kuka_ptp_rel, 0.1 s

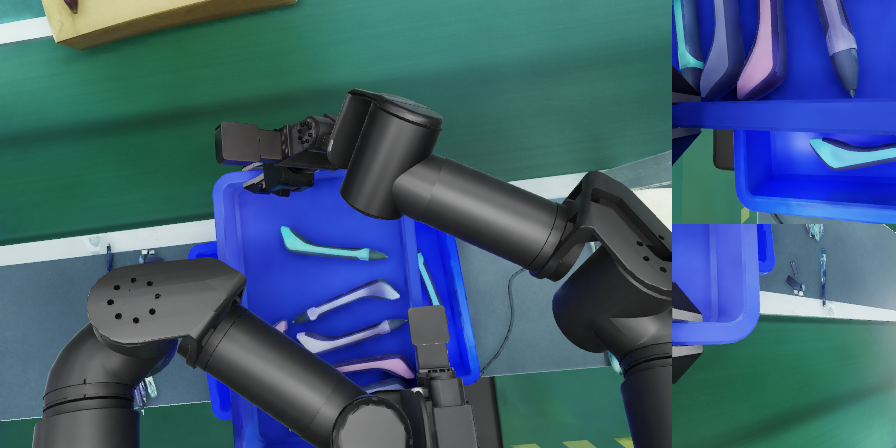R joints -55 -10 70 -75 -26 39 40, 444 158 135, -4 70 -72, 100 -2 -7, 17. L joints -68 8 -115 -131 162 -37 79, 72 -61 136, -26 4 -97, -2 -100 -4, 17. Camera 320 -30 861, 5 10 -99, -12 -99 -10

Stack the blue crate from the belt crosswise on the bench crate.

R: PTP_REL {A1 -0.08, A2 0.38, A3 0.46, A4 0.42, A5 0.10, A6 -0.47, A7 0.36}
R: GRIP(0.0)
L: PTP_REL {A1 0.42, A2 -0.22, A3 0.05, A4 0.39, A5 -0.01, A6 -0.63, A7 -0.11}
L: GRIP(0.0)
